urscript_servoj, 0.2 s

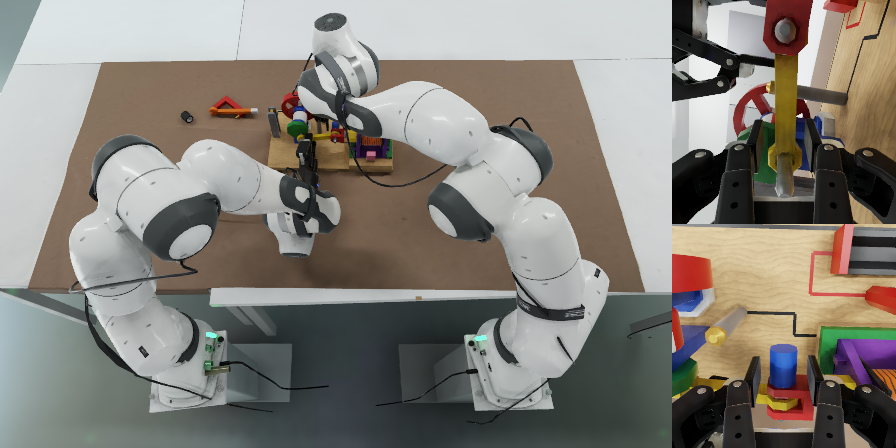R joints 51 35 -19 -78 10 111 33, 565 23 98, 0 0 -100, -1 -100 0, 42. L joints -56 18 2 -142 136 103 -87, 527 95 82, 100 -8 1, 0 -17 -99, 36. Camera -179 1 1049, 42 2 -91, 0 -100 -2
servoj([0.8937, 0.6128, -0.3365, -1.3591, 0.1791, 1.9443, 0.5781]) # right
rq_move(132) # right
servoj([-0.9711, 0.3116, 0.0293, -2.4785, 2.3730, 1.8049, -1.5161]) # left
rq_move(152) # left

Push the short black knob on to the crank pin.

servoj([0.8934, 0.6153, -0.3366, -1.3546, 0.1790, 1.9423, 0.5794]) # right
rq_move(153) # left
